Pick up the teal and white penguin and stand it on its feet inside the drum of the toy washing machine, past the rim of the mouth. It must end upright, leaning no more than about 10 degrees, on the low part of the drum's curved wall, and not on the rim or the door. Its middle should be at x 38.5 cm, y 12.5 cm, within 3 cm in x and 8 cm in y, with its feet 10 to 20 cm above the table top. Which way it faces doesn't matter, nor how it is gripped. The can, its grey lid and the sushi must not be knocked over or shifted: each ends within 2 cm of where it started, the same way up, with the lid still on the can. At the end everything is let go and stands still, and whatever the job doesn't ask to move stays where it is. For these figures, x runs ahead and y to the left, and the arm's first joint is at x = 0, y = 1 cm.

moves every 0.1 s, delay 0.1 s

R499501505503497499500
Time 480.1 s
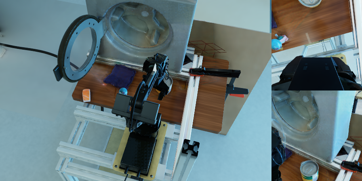C556 R514707389492599494415497552050

R498500511506492497500
R495501516510488496500
R491503518511485496500
R489505518511483497500
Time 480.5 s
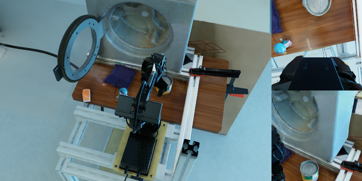C556 R512708395496600506410494543050

R487506516510482497500
R485506515511483497500
R484505514511483497500
R483505512511482497500
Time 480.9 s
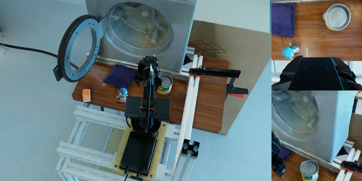C556 R507711402496598521403491522050

R482506510511482497500
R482506509511482498500
R481506507510482498500
R480506505511483499500
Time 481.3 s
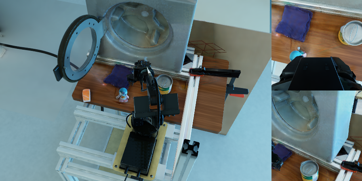C556 R500714406492593536400492499050

R480506503511482499500
R480507501511482499500
R482506500510484499500
R488503499506489499500
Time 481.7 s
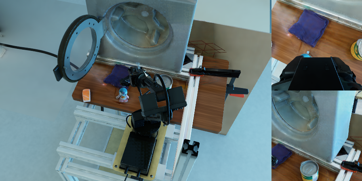C556 R493717407484586548403494478050

R490502498506490500500
R489502498508490500500
R490503496506491500500
R491502497505492500500
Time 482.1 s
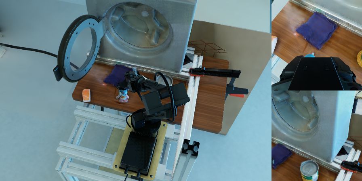C556 R490719406478582553405496468050

R494500499504494500500
R494501498504494499500
R494501497506493500500
R494502496506493501500
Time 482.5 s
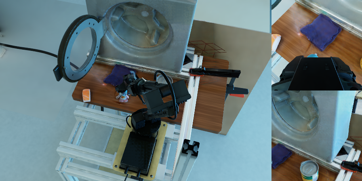C556 R488719405474578556408498461050

R495502497504495500500
R496500499502497499500
R496498500
R497498500
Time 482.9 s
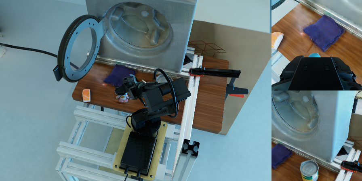C556 R488720404472577558409499458050

R497498500
R497498500
R498499500
R498498500
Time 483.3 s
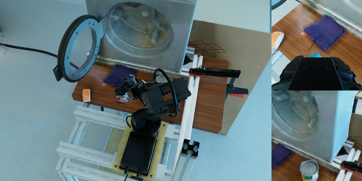C556 R488720404472577557410499457050

hold
hold
hold
R498507503500500500500
R497513505
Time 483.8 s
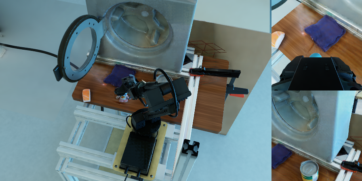C556 R487720405471576558410499456050

R497516504
R497513502
R498510502499499499500
R498508502
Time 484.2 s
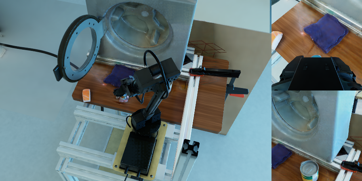C556 R486725406471577558410499457050

R499507502
R498507503
R498506503
R498506503
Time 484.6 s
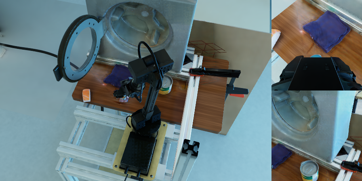C556 R486728407472577557410499456050

R498503502
R499502501
hold
hold
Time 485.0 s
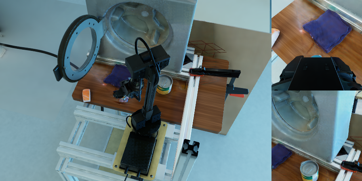C556 R485729407472577557410500456050

hold
R499499502
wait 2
R500500500500499500460
R500501499500499500460
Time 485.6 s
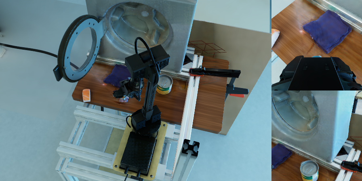C556 R485729407471577557411500455036

R500500500500500500464
R500500500500500500469
R501500500499500500469
R501500500500500500469
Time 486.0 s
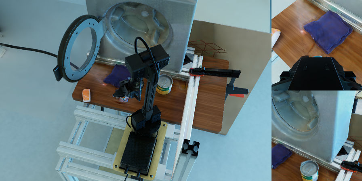C556 R485729407471577557411499454031

R501491503500501500490
R503482505500503500490
R506468514502506501490
R509459523503509501490
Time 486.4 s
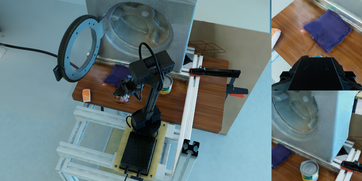C556 R486724408474580554409499458031

R512457529503511501490
R513459531503511501490
R514462532502511501490
R515463532502511501490
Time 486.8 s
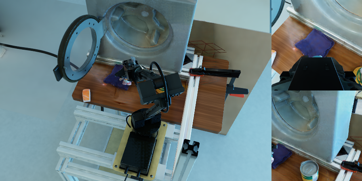C556 R490709420482579559404499471031

R515468528502509500490
R513474524502507500490
R509487513500504500490
R504496505
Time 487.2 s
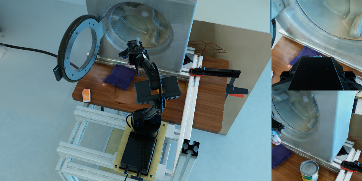C556 R494698430486576564402499480031

R502501500
R502501500
R502501500
hold
hold
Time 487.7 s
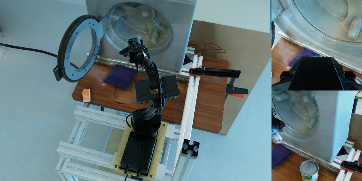C556 R494698430486576563402499480031

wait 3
R504498511500502500490
R507496522500504499490
R509496531500506499490
R509497533500506500490
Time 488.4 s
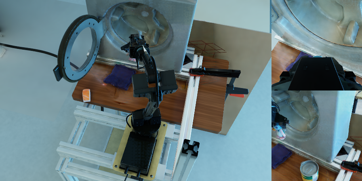C556 R496697437489576564401499485031

R509498529500504500490
R510500529500504500490
R511502532500505499490
R509503529499504499490
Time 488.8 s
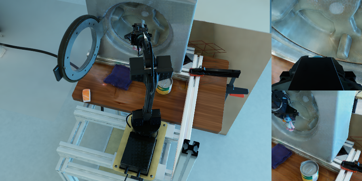C556 R500696450493576564400499491031

R508507524
R507509520500502500490
R506510517
R504507515501501500490
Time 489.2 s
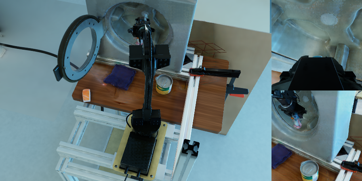C556 R502699457496578563400499494031

R504505513
R502503509501502500490
R501504505
R500505504
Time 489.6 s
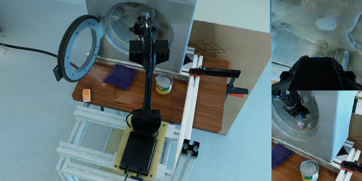C556 R503702461496578563400498496031

R501505504
R500505503
R500506503
R500507502
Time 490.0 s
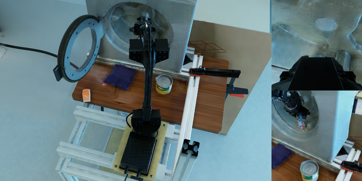C556 R503703462496577564400498496031

R501506501
R500504500
R500503500
R501504499
R501504499
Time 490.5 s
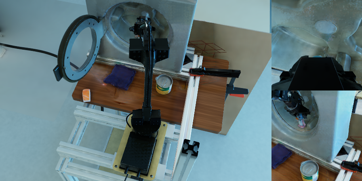C556 R503703463496576565400498496031

R501502500
R500503499
R500503499
hold
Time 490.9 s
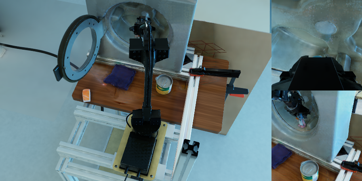C556 R503703464496576565400499496031

hold
R500502499
R500501499500500500519
R500501499499500500519
R500501500499500500516
